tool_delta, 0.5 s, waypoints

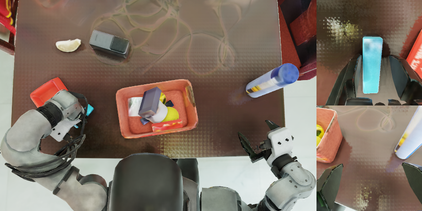R 277 688 18, -33 60 73, 93 7 37, 82. L -258 835 59, -17 98 -9, -78 -8 63, 38. Camera 849, 1 99 12, 100 -1 0

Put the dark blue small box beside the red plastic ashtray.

L504494470504498491502
